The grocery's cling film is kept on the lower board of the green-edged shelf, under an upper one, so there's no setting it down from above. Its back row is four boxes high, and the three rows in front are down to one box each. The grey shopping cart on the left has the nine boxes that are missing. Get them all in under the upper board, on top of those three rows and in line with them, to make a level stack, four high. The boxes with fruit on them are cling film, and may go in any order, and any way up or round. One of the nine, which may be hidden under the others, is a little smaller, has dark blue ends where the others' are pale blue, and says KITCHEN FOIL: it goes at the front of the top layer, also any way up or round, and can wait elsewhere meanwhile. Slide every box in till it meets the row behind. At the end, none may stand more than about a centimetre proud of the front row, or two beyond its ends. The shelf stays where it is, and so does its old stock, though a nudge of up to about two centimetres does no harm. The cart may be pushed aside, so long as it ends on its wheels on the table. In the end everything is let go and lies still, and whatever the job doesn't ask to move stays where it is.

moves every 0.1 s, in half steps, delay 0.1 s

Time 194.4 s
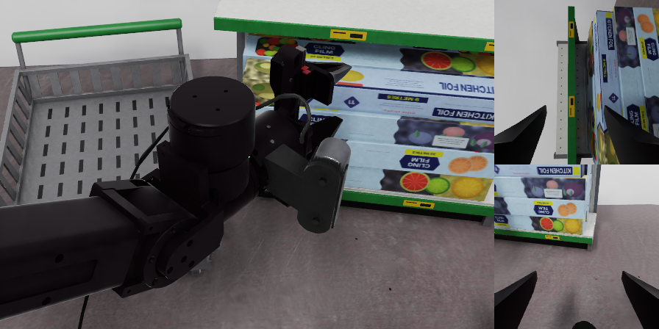C545 R576627332496526597600502503092 L523587365566505575498600495063

hold
hold
hold
hold
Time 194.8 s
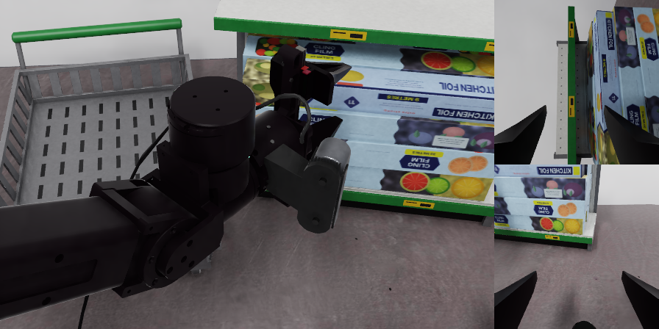C545 R576627332496526597600502503092 L523587365566505575498600495063

hold
hold
hold
hold
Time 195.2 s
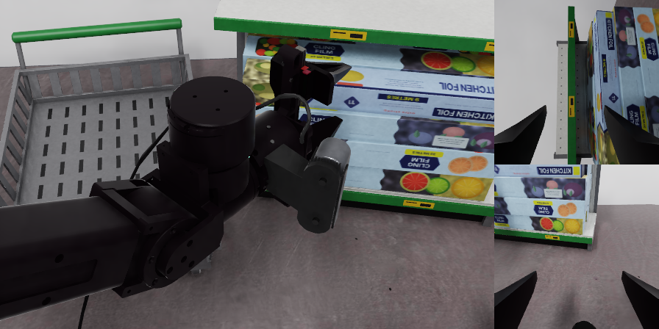C545 R576627332496526597600502503092 L523587365566505575498600495063

done
